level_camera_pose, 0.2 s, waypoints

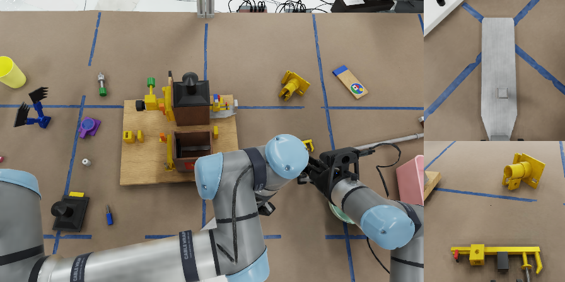R 276 750 216, -18 75 64, 97 4 22, 25. L 93 755 106, -14 98 -11, -67 -1 74, 37. Camera 796, 1 94 35, 100 -1 0
R569687304482575564597504522025 L523689276486598489433499574037

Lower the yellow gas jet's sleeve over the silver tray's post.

R567692313482574565597504522025 L523678278496599488451508587036
